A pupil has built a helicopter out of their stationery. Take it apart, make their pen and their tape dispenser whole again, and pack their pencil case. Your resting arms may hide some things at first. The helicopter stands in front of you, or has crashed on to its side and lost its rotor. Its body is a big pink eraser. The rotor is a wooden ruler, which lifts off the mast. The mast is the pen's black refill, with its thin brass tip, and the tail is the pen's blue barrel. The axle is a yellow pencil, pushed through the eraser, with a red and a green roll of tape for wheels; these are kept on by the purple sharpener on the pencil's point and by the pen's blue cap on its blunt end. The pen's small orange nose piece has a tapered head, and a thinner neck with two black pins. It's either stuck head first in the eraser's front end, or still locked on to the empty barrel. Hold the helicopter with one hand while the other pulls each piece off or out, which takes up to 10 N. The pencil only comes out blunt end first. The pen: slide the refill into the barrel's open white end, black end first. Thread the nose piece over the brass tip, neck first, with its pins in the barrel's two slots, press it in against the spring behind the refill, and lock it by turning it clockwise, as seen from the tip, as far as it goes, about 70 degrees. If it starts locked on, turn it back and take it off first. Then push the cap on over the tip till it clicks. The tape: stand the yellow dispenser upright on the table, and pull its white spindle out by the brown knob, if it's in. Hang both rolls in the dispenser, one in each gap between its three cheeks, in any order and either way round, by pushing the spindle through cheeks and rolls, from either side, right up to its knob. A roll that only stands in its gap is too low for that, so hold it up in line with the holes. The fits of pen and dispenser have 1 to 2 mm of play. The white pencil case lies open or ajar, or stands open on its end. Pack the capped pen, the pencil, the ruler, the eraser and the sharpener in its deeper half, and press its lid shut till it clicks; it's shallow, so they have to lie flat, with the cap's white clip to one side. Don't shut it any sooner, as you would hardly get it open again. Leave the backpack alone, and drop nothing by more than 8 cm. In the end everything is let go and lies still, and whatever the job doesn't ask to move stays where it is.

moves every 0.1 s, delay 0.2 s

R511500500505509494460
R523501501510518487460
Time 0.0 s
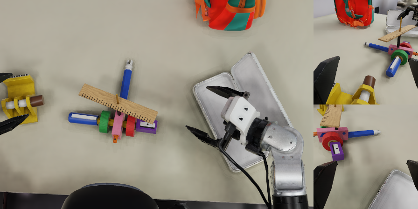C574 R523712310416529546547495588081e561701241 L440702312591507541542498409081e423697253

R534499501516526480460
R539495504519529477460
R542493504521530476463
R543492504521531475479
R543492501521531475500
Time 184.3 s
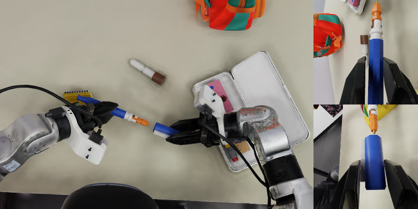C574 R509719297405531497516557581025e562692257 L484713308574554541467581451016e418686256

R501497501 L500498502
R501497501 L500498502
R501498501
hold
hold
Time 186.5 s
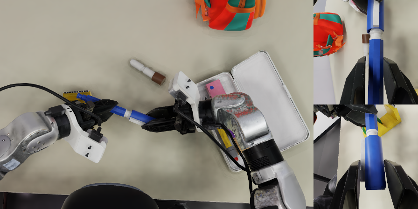C574 R496716302405531497516557580025e555693264 L484712309574554541468581451016e418686256

R496500500
hold
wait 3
L500500499500500500514
L500500499500500500514
L500500500500500500512
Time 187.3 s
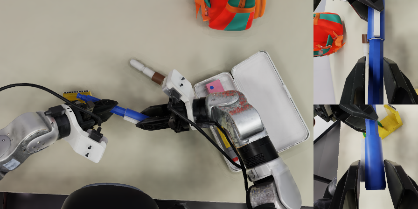C574 R494715303405531497516557580025e554693265 L484712309574554541468581451017e418686256

hold
L498501501
hold
hold
R515502498501503498490 L494494493
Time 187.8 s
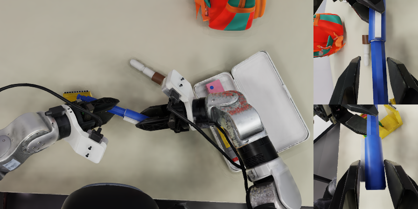C574 R494716303405531497516557580025e555693264 L484712309574554541468581452029e418685256

R530504496502507496490 L488488486
R551505500504518490490 L486482482
R562503505505525487490 L489479482
R569500508507530484490 L494484488
R571497508508532484490 L499490495
R571491504508533483490 L503495499
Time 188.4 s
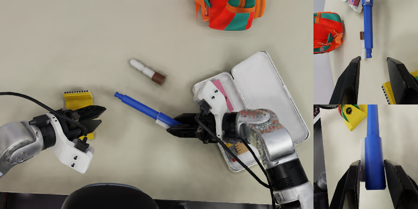C574 R513719302412545518542551575025e564691253 L478708303572555541467580451029e414678251

R572486502509533483490
R564481498509529485490
R558479497509526486490
R540487500508518490490e501497474
R527498502506512493490e497506484
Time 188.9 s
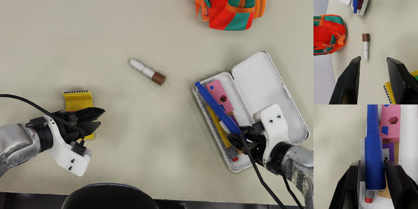C574 R543719298444562555582531548025e573684233 L478707302574554541467581452029e413676249

R515504502503506495490
R513506499500504495490
R508503499500502497490
R508503498500502498490
R507503498
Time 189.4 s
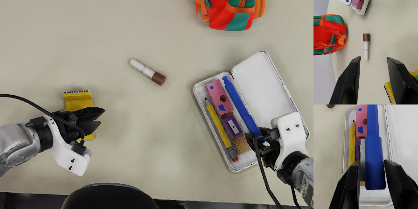C574 R550717299456561565589523539025e572684227 L478706303574554541468581452029e413676249

R506502499
R504501500
R503501500
R503501500
R502501500
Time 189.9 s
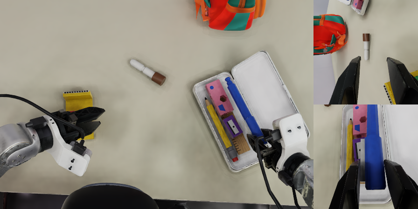C574 R551718298457562566590522538025e572684226 L478707303574554541468581451029e413676249

hold
hold
hold
R501505499499499499490
R502509497
R502512497
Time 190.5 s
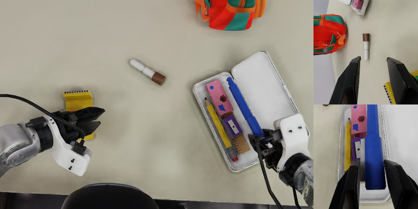C574 R552718298458562566590522537025e572684226 L478707303574554541468581451029e413676249

R501511498
R500510499
R499510499
R499508499
R498508499
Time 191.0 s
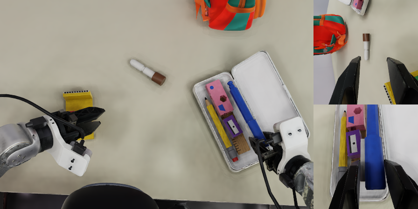C574 R553722298458563565590521538025e572685226 L478707303574554541468581451029e413676249

R498507500
R498506500499499500514
R498503500500499500508
R498501500500499501506
hold
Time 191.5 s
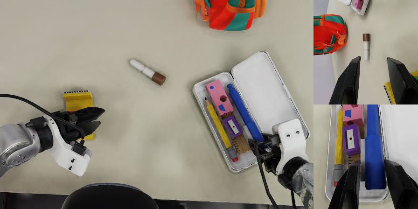C574 R553725297458563565590521538029e571686225 L478707303574554541468581451029e413676249

R498501499
R498501499
R498501500
hold
hold
hold
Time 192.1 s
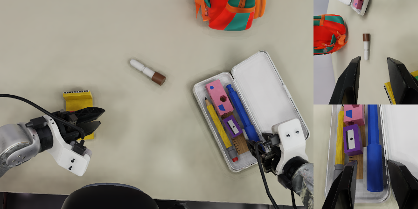C574 R553725297457563565590521538033e571686225 L478707303574554541468581451029e413676249

hold
R504487495
R508474489
R518469483503502503500
R525471482507503506500
R534477482509505508500
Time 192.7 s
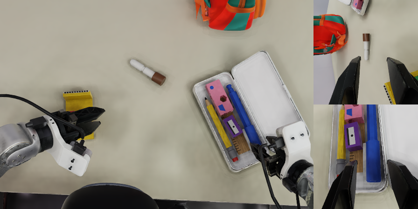C574 R555721294458564564590521538033e572684223 L478707303574554541468581451029e413676249

R539480483510505507500
R543487484510506506500
R544491485509506506500
R541503498508506506500
R537514509507506506500
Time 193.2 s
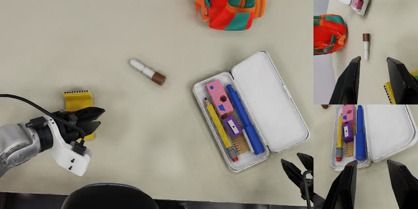C574 R568714285456551574590528534033e570682214 L478707303574554541468581451029e413676249

R527525521506506507467
R519532524504506507467
R507530523502504505480
R499526519500503503500
R497516509
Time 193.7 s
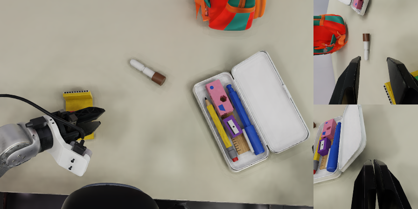C574 R580720293458536583589533531000e569689223 L478707303574554541468581451029e413676249

R499509503
R501503499
hold
hold
hold
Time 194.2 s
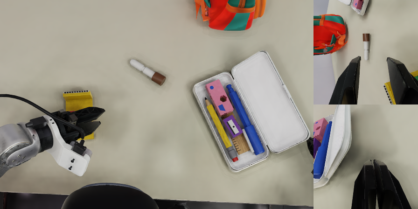C574 R580725297459535584589535529000e568693228 L478707303574554541468581451029e413676249

R496502505
R492503510
R490502511
R490500509499498500500
R493496504498498501500
R495492501497497501500
